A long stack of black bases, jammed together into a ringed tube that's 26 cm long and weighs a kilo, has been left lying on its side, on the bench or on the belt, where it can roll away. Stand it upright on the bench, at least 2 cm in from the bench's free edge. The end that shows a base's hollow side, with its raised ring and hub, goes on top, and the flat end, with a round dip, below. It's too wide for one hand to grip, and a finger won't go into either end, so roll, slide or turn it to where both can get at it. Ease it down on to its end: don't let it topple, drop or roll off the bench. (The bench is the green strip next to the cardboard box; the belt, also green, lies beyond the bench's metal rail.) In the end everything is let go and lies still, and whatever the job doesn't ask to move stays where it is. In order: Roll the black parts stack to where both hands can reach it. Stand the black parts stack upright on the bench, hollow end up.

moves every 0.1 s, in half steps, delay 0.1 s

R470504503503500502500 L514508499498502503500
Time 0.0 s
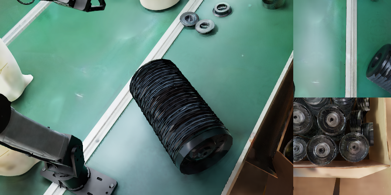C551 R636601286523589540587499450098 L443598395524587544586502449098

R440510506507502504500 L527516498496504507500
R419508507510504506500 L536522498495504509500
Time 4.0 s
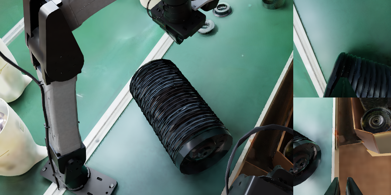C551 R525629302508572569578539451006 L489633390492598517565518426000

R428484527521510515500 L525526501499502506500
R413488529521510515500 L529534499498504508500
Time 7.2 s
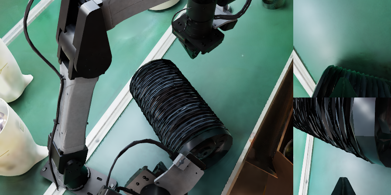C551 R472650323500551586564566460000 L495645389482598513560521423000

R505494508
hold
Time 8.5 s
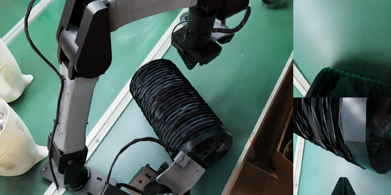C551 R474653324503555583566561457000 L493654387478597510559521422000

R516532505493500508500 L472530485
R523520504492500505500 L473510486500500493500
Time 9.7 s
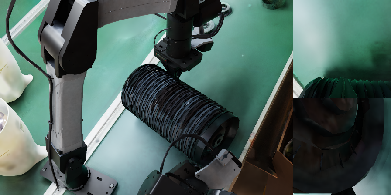C551 R488664328495560580554569451000 L481660386482598494569508428000

R553460520495498532500 L474492482471490478500
R550462518496498530500 L475490483474490477500
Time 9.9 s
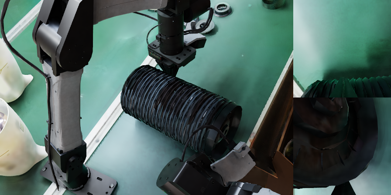C551 R493663330489561579548572450000 L479660387487598487573500431000

R562460532497496533500 L472492485472488476500
R573458546498496534500 L467490489473486475500
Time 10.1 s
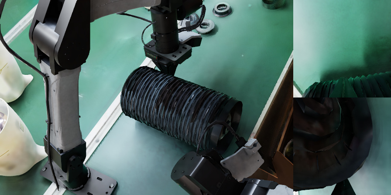C551 R496663332484561577543575450000 L478661387493598481575493434000

R565458543500496528500 L472488488477488477500
R558456547502492520500 L472488485482492480500
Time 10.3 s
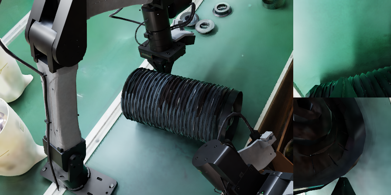C551 R502662336479561577536578448000 L476661388498597475578486439000

R550454549506486517500 L472486481485494479500
R543456545506484513500 L472486481488494481500
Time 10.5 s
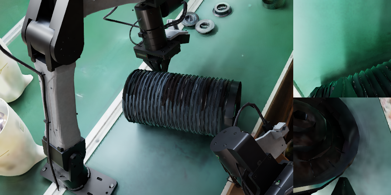C551 R507662340475560576533579448000 L474661388502596472579481442000

R544454554508482510500 L469486477491496483500
R540450559511480509500 L467486473493498484500
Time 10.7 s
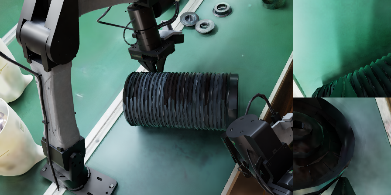C551 R511662344472559576533580449000 L471661388505595469580478445000

R529450550510480506500 L471486474495500485500
R524454557509478508500 L470488464495500485500
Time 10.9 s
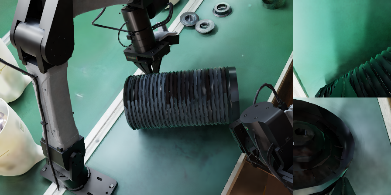C551 R516661349469558575533581451000 L468660387507595468581476446000

R514456567508474510500 L467490450497502486500
R497454552510476511500 L473490456496502488500
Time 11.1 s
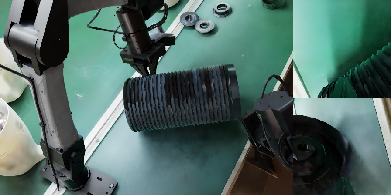C551 R520660354467557575534581453000 L466660385509594468580474446000

R488470547504474512500 L479490445497502486500
R483484544500470512500 L482492436498500485500
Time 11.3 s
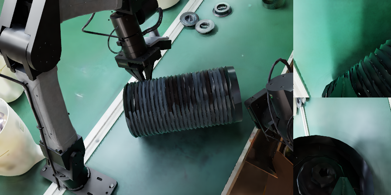C551 R523657360465555576533583456000 L464660382510594467580473446000

R478486548497466512500 L487490420502498480500
R487486548496468511500 L496490416505494475500
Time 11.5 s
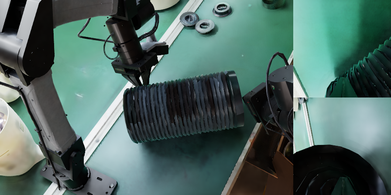C551 R522657364459554574534584457000 L462660377512594467579471447000

R483484541497470512500 L509490419506490474500
R472482535497470512500 L519490421506488474500
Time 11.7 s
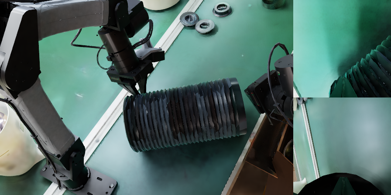C551 R524658369456555571534584457000 L461659371517594470578469446000

R468484525498472511500 L524494426505486475500
R470486524499474509500 L524494433503486476500
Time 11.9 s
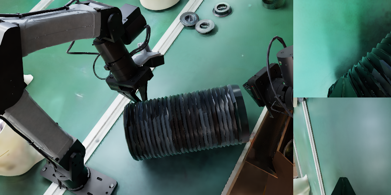C551 R523658372451554568535584458000 L463659366524594475577466446000

R473486519499478509500 L521496445501486479500
R475484515500480507500 L519496453499488483500
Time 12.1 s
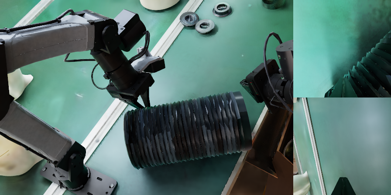C551 R522658375448554566536584459000 L465658362529593478576464447000

R476484509500482507500 L513498466498490487500
R478482506500486507500 L509498473497492489500
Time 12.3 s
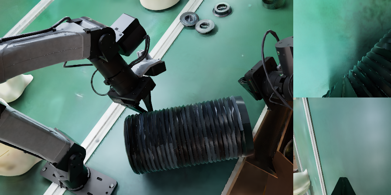C551 R521658376446554564536584460000 L466658359533592480576462448000

R490490501497490505500 L498504480498494496500
R501498498495494501500 L490508485498494499500
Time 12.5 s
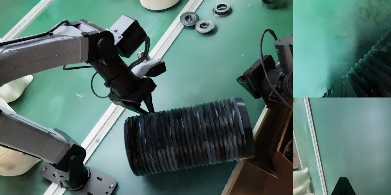C551 R520658377444554563536584460000 L467658358534592481577461449000

R508500498495496501500 L484508495502496501500
R512500496495496501500 L478508501503496502500
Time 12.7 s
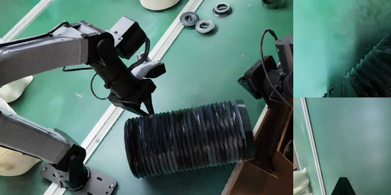C551 R521659377445555562537583459000 L466658357534592481578461451000

R516492489 L472492509
R518488481498494503500 L463478511
